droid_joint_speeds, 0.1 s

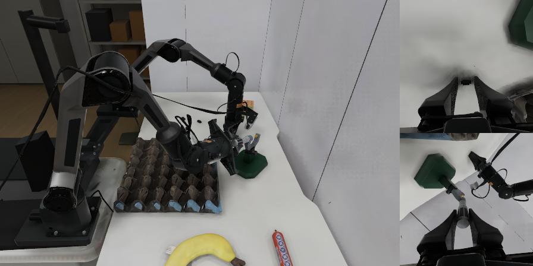R joints 10 110 -44 -44 -51 -117, 416 -97 147, 66 69 -31, -35 64 68, 24. L joints -19 139 -109 0 63 7, 445 141 14, -2 -1 -100, -45 -89 2, 34. Camera 285 -711 598, 3 83 -56, 100 -3 0

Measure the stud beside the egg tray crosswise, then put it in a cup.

[0.00, 0.00, 0.00, 0.00, 0.00, 0.00, 0.83, 0.00, 0.00, 0.00, 0.00, 0.00, 0.00, 0.67]
